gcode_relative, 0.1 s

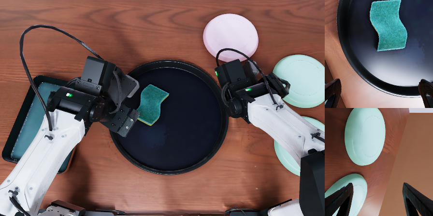R 342 -280 136, 42 -76 -50, 28 -42 86, 60. L 277 138 143, 27 -24 -93, -57 -82 4, 88. Camera 24 38 890, 33 -1 -94, 1 -100 2

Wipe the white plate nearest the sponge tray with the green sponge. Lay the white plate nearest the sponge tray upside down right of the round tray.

T1 G91 G1 X-0.3 Y0.0 Z-0.5 A0.1 B0.2 C0.0 S60.0
T2 G91 G1 X0.0 Y0.0 Z0.0 A0.0 B0.0 C0.0 S88.2
